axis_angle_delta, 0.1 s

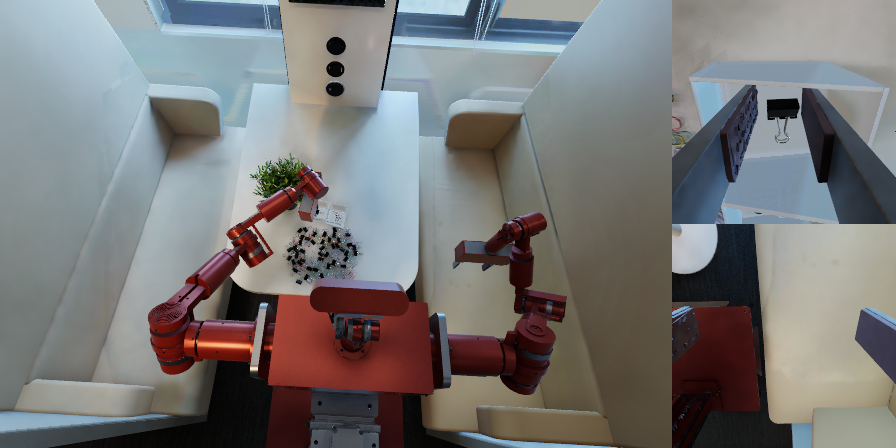R 331 -419 90, 4 0 -100, -2 -100 0, 94. L 551 131 20, 13 -6 -99, 98 -16 14, 26. Camera -105 40 1201, 46 0 -89, 5 -100 2

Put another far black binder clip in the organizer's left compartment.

right position: 0.0 0.0 0.0
left position: 0.2 0.0 0.3; rotation: -0.11 -0.98 -0.17 0.2; gripper: 3.3
